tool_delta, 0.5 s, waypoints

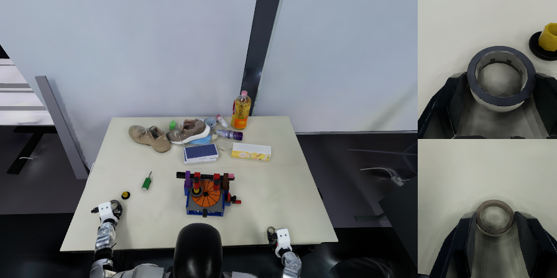R 313 978 310, -17 49 85, 98 -2 20, 34. L -414 973 415, -25 46 85, 96 -1 29, 56. Camera 987, 2 75 66, 100 -3 0

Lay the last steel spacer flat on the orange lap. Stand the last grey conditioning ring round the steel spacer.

R530499481501500501466 L533497482500500501459
